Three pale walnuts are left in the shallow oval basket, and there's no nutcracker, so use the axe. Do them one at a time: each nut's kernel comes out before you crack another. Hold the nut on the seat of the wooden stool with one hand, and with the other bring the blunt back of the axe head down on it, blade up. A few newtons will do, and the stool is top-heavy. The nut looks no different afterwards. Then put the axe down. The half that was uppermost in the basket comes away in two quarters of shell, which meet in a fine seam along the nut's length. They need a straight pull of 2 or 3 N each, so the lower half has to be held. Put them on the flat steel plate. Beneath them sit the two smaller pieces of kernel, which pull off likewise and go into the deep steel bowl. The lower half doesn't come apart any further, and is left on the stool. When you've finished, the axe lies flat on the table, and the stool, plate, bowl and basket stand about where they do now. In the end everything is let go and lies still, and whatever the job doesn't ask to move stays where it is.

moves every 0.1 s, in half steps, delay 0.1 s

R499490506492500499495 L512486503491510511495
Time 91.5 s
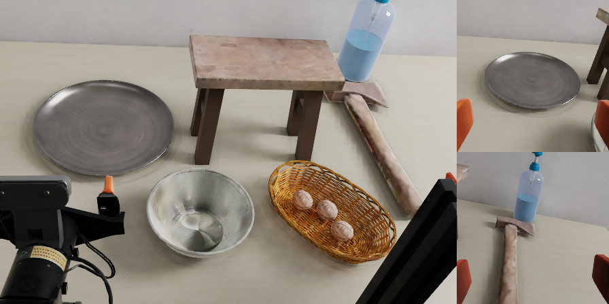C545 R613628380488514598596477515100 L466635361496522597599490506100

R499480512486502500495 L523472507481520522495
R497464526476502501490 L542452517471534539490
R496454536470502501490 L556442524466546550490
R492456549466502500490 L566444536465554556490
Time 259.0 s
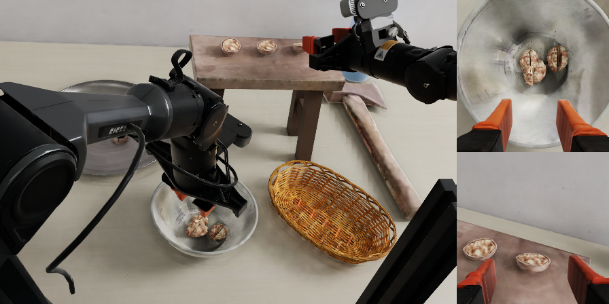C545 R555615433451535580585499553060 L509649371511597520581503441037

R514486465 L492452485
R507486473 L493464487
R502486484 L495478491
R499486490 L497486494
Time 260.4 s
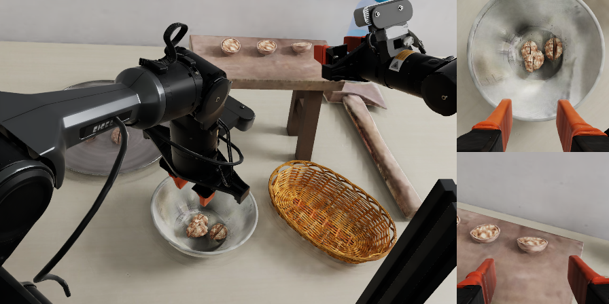C545 R558615429451535580585498553060 L508643369510598518581503441037

R497486494 L498496498
R495488493 L498496498
R495486493 L498496498
R495486493 L498494498
R497488494 L498496498
R496486496 L498496498
R496486496
R497486494
R495486493
R495486493
R497486494
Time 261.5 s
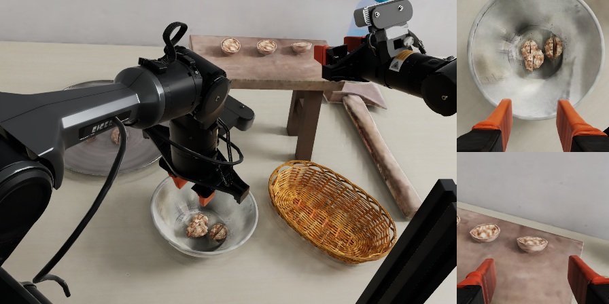C545 R558615428451535580585498553060 L508642368509598518581503441037

R496486496
R496486496
R495486493
R495486493
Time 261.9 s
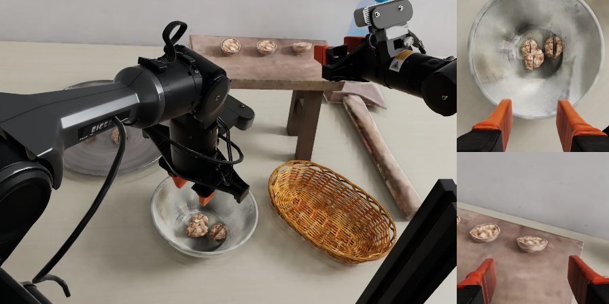C545 R558615428451535580585498553060 L508642368509598518581503441037

R495486493
R496486496
R496486496
R495486493
R495486493
R495486493
R496486496
R496486496
R496486496
R495486493
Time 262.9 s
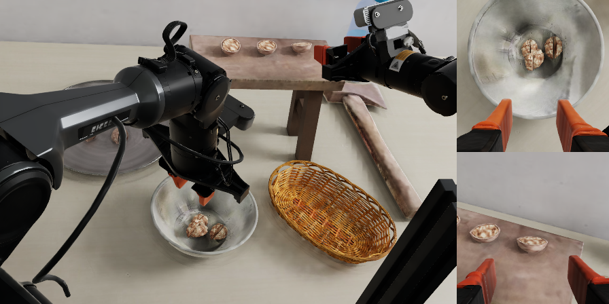C545 R558615428451535580585498553060 L508642368509598518581503441037

done
